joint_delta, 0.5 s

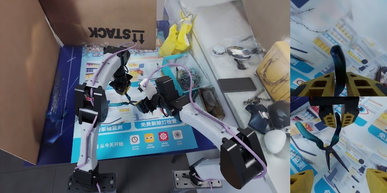R joints 28 78 52 -14 -16 -13, 322 -4 166, 51 60 -62, 75 -66 -1, 64. L joints -17 131 125 -88 5 -69, 403 92 113, -9 -8 -99, 79 -62 -2, 13. Camera -114 12 837, 56 -3 -83, -4 -100 1

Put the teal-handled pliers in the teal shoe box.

R532507474558517518500 L500500500500500500487
